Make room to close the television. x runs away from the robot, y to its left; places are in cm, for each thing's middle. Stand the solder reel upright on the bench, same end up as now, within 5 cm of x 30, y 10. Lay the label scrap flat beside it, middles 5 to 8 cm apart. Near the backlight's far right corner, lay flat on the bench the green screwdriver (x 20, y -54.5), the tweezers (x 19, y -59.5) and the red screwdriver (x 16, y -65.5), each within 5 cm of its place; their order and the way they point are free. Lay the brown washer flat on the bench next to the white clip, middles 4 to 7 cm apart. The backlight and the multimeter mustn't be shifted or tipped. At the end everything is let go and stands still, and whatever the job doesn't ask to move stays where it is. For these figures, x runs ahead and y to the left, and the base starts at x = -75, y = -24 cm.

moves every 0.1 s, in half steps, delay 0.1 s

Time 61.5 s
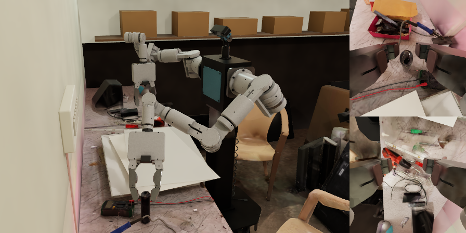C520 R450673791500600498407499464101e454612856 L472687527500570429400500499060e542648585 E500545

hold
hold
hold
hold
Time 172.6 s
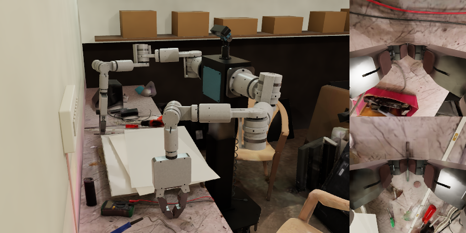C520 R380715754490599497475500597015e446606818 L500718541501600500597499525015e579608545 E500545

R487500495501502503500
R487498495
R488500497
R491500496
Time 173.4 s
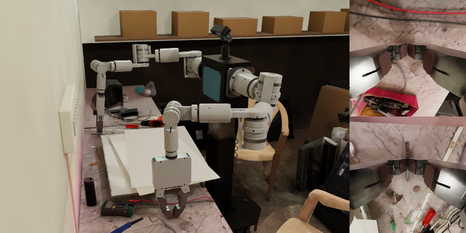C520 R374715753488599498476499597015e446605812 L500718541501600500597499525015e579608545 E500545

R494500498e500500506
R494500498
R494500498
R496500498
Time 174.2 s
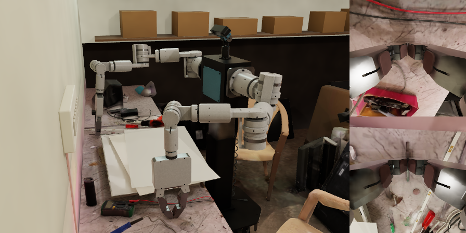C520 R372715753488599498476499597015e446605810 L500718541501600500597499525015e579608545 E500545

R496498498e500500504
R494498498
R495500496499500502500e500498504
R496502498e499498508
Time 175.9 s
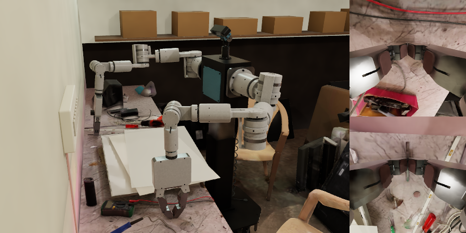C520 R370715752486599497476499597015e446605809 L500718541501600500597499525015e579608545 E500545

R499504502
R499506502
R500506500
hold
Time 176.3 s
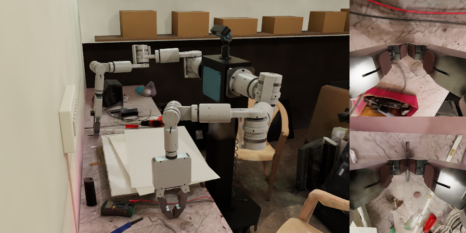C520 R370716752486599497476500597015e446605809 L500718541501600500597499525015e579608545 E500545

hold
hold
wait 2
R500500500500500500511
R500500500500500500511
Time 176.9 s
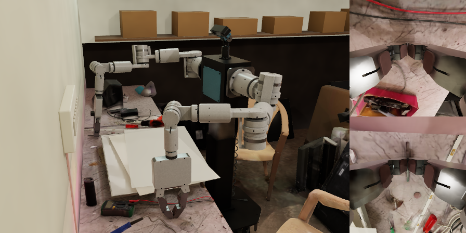C520 R370716752486599497476500597019e446606809 L500718541501600500597499525015e579608545 E500545

hold
hold
hold
hold
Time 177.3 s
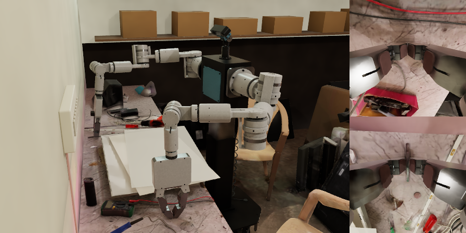C520 R370716752486599497476500597022e446606809 L500718541501600500597499525015e579608545 E500545

hold
hold
hold
hold
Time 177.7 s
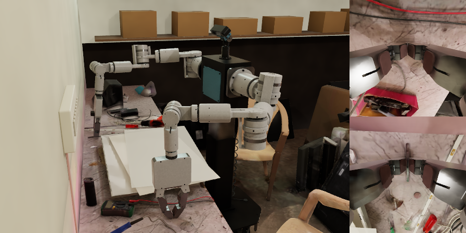C520 R370716752486599497476500597023e446606809 L500718541501600500597499525015e579608545 E500545

hold
hold
hold
hold
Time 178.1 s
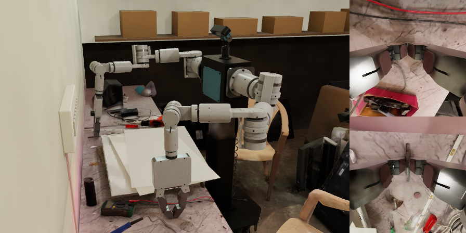C520 R370716752486599497476500597025e446606809 L500718541501600500597499525015e579608545 E500545

hold
hold
hold
hold
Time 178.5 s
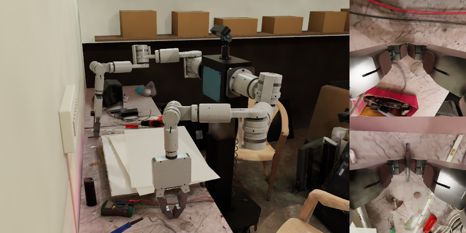C520 R370716752486599497476500597024e446606809 L500718541501600500597499525015e579608545 E500545

hold
R500500500500500500505
hold
hold
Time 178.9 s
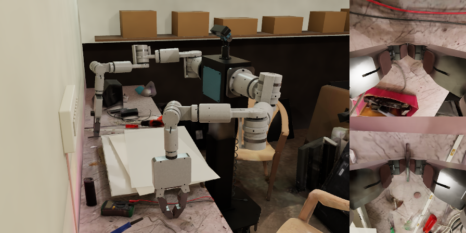C520 R370716752486599497476500597022e446606809 L500718541501600500597499525015e579608545 E500545

hold
hold
hold
hold
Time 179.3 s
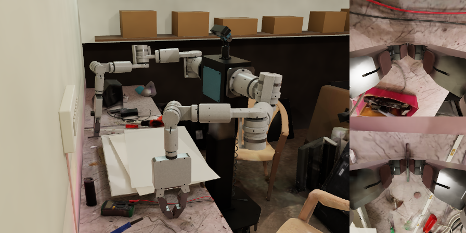C520 R370716752486599497476500597024e446606809 L500718541501600500597499525015e579608545 E500545

hold
hold
hold
hold
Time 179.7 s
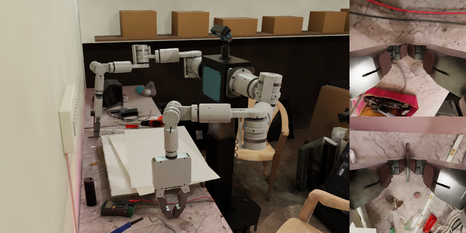C520 R370716752486599497476500597026e446606809 L500718541501600500597499525015e579608545 E500545

hold
hold
hold
hold
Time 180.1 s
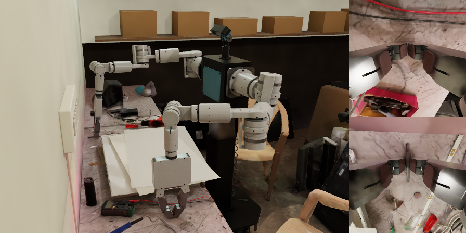C520 R370716752486599497476500597024e446606809 L500718541501600500597499525015e579608545 E500545

hold
hold
hold
hold
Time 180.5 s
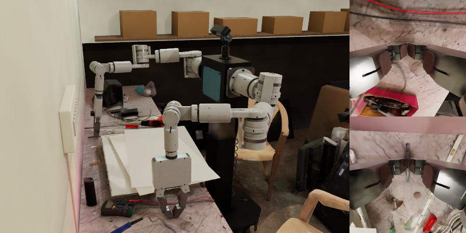C520 R370716752486599497476500597023e446606809 L500718541501600500597499525015e579608545 E500545

hold
hold
hold
hold
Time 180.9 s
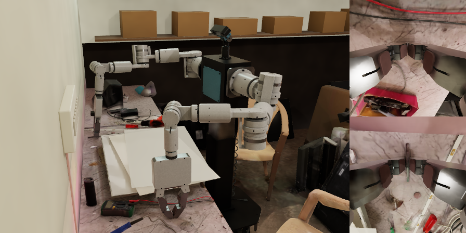C520 R370716752486599497476500597024e446606809 L500718541501600500597499525015e579608545 E500545

R500496500
R500494500
R499484502
R500474500
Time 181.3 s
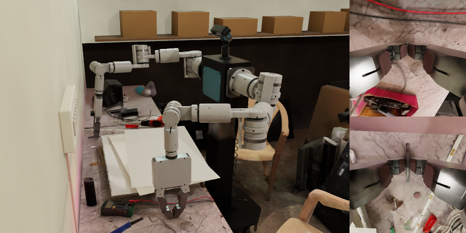C520 R370716752486599497476500597024e446605809 L500718541501600500597499525015e579608545 E500545

R498478499
R502480501
R506474502
R504472502
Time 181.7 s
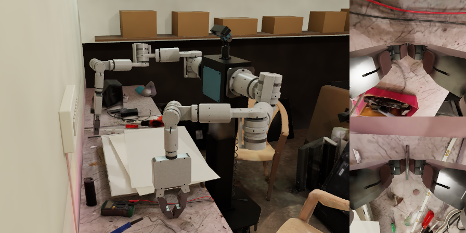C520 R370711752486599497476499597023e446603809 L500718541501600500597499525015e579608545 E500545

R504472502
R506472502
R502482501
R504482502
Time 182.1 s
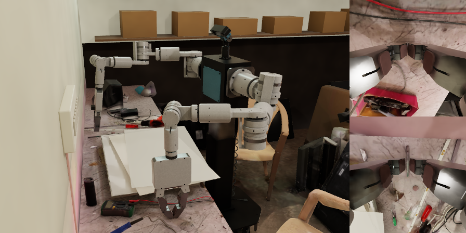C520 R371706752486599497476499597025e446600811 L500718541501600500597499525015e579608545 E500545

R508476501
R507472503
R507472503
R507472503
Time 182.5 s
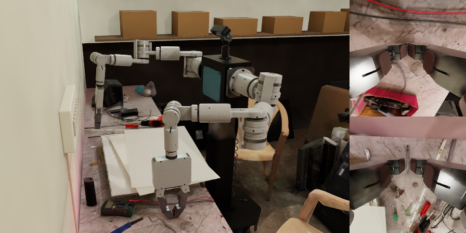C520 R373701752486599497476499597024e446598812 L500718541501600500597499525015e579608545 E500545

R507474503
R506480502
R502490501
hold
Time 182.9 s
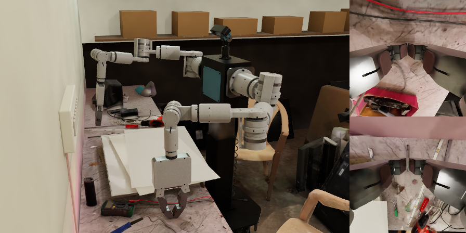C520 R375696753486599497476500597023e447596814 L500718541501600500597499525015e579608545 E500545

hold
hold
hold
hold
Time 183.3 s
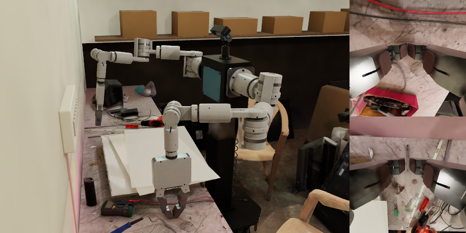C520 R375696753486599497476500597026e447596814 L500718541501600500597499525015e579608545 E500545

hold
hold
R500500500500500500494
R500500500500500500491
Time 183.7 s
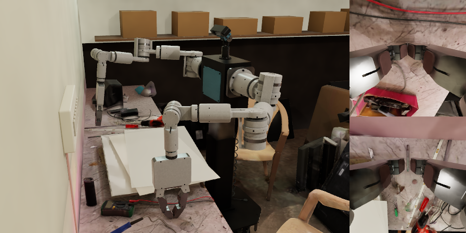C520 R375696753486599497476500597027e447596814 L500718541501600500597499525015e579608545 E500545

hold
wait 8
R501500498e500500504
R503500497498504499500e500500506
R507498494498506499500e499500508
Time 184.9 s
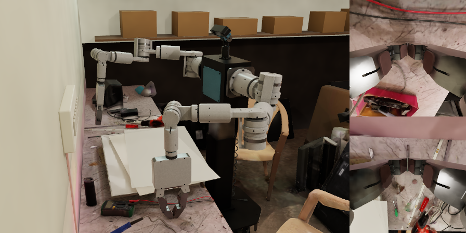C520 R375696752486599497477500597016e447596814 L500718541501600500597499525015e579608545 E500545

R510496491497510501500e499500508
R516496487496512500500e499500513
R520496489496514498500e500500511
R523494486496518498500e499498508
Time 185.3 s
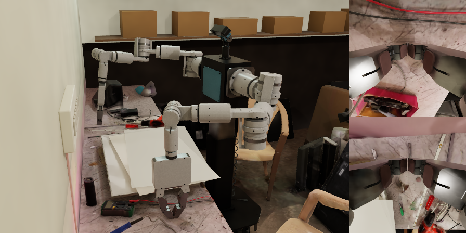C520 R378696750486599496485502599016e447596816 L500718541501600500597499525015e579608545 E500545

R528494483496520498500e500498511
R532494485496522498500e501498513
R537494483494524498500e500498515
R541496484494524498500e500500517
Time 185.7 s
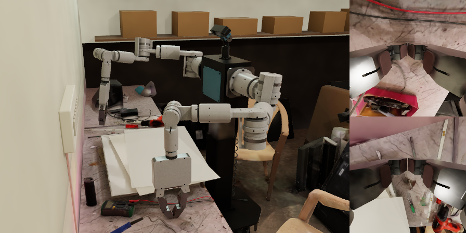C520 R384694746487599494502506600016e447596818 L500718541501600500597499525015e579608545 E500545

R545496486494526498500e500500517
R550498488495528496500e500498515
R553500491497528497500e501498513
R557500493497528497500e500498515
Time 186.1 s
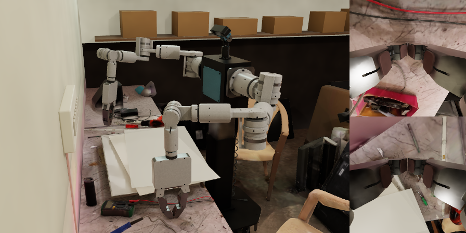C520 R394694743488599493523510597016e447596822 L500718541501600500597499525015e579608545 E500545

R561500494496530494500e501498518
R563502500496530494500e501498518
R564504502498530495500e501498518
R567506506499530493500e502498516
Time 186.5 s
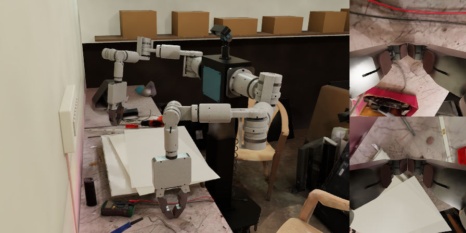C520 R407694742490599493546511588016e447595826 L500718541501600500597499525015e579608545 E500545

R568506508500530494500e502498516
R566506514500530494500e501498518
R568506515500528496500e502498520
R566508518502528496500e503498519
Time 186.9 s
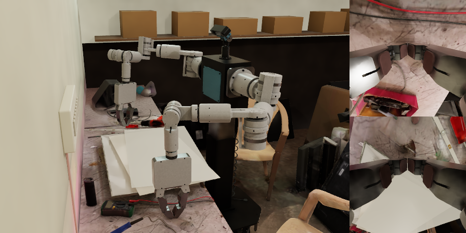C520 R422695744493600494566509575016e447595829 L500718541501600500597499525015e579608545 E500545

R563508519502528494500e502498516
R560508522502526494500e502500516
R557508523502524496500e504500517
R554506522502522496500e502498516
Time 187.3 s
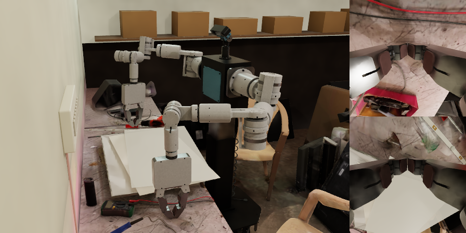C520 R434697747496600496579506561016e448595832 L500718541501600500597499525015e580608545 E500545

R549506522502520496500e502498512
R543506522503518497500e503500510
R538506522503516497500e501500507
R532504517502512496500e501500507
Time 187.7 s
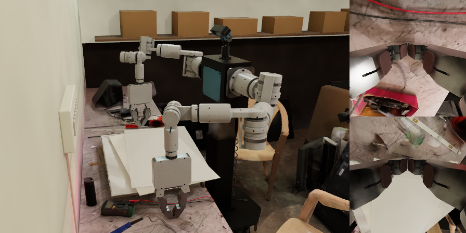C520 R446698753498600499589502546016e448595835 L500718541501600500597499525015e579608545 E500545

R524504514501510498500e501498507
R518502509503508499500e501498503
R510500506e501500498
Re501500503
